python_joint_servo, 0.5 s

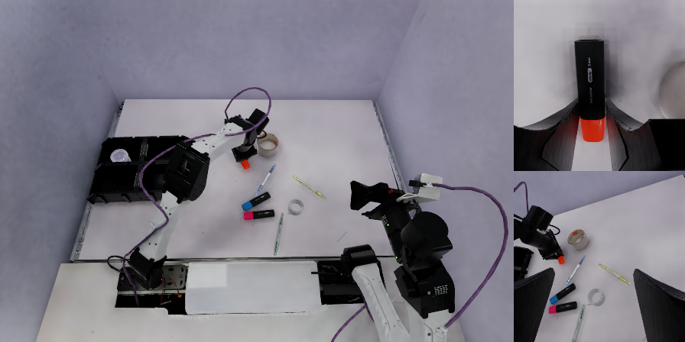R joints 9 12 54 -49 6 22, 140 -288 331, 99 4 -10, 0 -93 -36, 82. L joints -37 141 119 -54 -23 -57, 436 30 17, 40 17 -90, 40 -92 0, 26. Camera -179 10 955, 51 -3 -86, -3 -100 2
right.servo_j([0.156, 0.209, 0.946, -0.848, 0.104, 0.388])
right.gripper.move(0.082)
left.servo_j([-0.649, 2.454, 2.071, -0.939, -0.394, -0.999])
left.gripper.move(0.026)

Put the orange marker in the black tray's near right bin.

left.servo_j([-0.642, 2.440, 2.253, -1.161, -0.383, -0.987])
left.gripper.move(0.000)
